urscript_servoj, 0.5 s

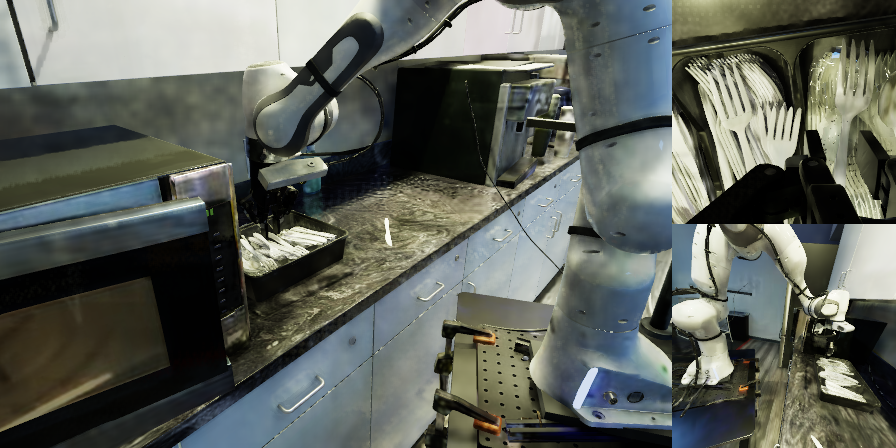R joints -11 17 -1 -117 -6 140 27, 606 -131 134, 8 -7 -99, 58 82 -1, 25. Camera 233 617 509, 26 -88 -40, -96 -28 -1
servoj([-0.1880, 0.2983, -0.0129, -2.0400, -0.1009, 2.4402, 0.4641])
rq_move(183)

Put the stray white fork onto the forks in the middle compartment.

servoj([-0.1791, 0.3636, -0.0240, -1.9665, -0.1255, 2.4363, 0.5133])
rq_move(181)
